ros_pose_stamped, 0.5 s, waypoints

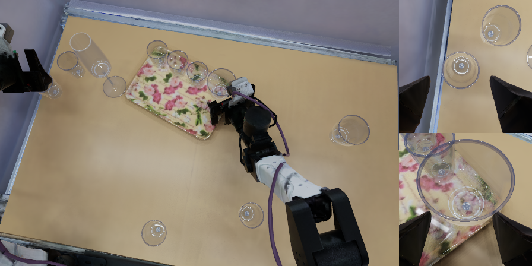R 531 -33 40, 79 55 -27, 57 -82 -1, 83. L 470 490 119, 67 12 -73, 17 -99 0, 82. Camera 234 -11 757, 24 4 -97, 16 -99 0
right_pose: {position: {x: 0.5308, y: -0.0331, z: 0.0396}, orientation: {x: -0.761, y: -0.237, z: -0.576, w: 0.185}}
right_gripper: {position: 0.0829}
left_pose: {position: {x: 0.4695, y: 0.4895, z: 0.1186}, orientation: {x: -0.926, y: -0.078, z: -0.367, w: 0.032}}
left_gripper: {position: 0.0824}

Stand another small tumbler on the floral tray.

right_pose: {position: {x: 0.4758, y: -0.0823, z: 0.1310}, orientation: {x: -0.783, y: -0.203, z: -0.565, w: 0.160}}
left_pose: {position: {x: 0.4695, y: 0.4894, z: 0.1187}, orientation: {x: -0.926, y: -0.078, z: -0.367, w: 0.031}}
left_gripper: {position: 0.0831}
